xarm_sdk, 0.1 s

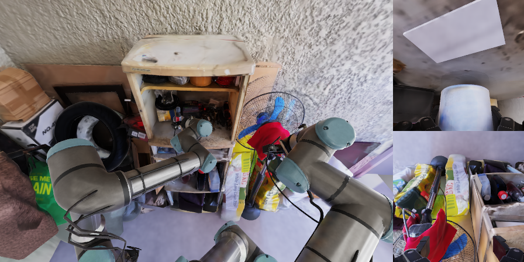R 376 -373 170, 48 -2 -88, 1 100 -2, 87. L 686 80 47, 70 50 -51, -58 81 0, 69. Camera -41 -55 705, 70 3 -71, 4 -100 0
right.set_servo_cartesian([375.8, -372.7, 170.3, -179.0, 28.9, -179.8])
right.set_gripper_position(846)
left.set_servo_cartesian([685.9, 80.2, 47.2, -179.8, 59.6, -144.0])
left.set_gripper_position(669)

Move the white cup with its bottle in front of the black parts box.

left.set_servo_cartesian([701.5, 43.4, 41.1, -179.5, 60.1, -154.5])
left.set_gripper_position(282)
